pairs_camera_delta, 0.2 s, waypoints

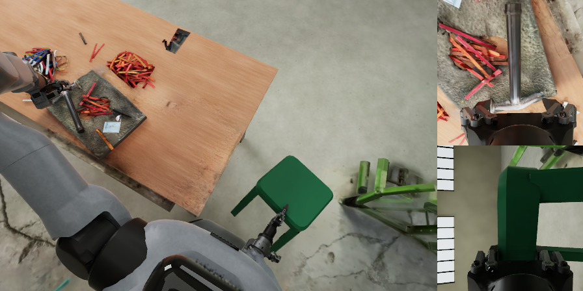R 312 296 1180, 59 -63 51, -14 54 83, 53. L -630 -201 989, -20 -1 98, -87 46 -18, 89. Camera 1697, 0 -36 -93

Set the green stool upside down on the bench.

R: position x=+0 y=-9 z=-6 rotation rx=+1.5 ry=+0.6 rz=-0.2 grip=-41 | L: position x=+0 y=+0 z=+0 rotation rx=-0.1 ry=+0.0 rz=+0.0 grip=+1
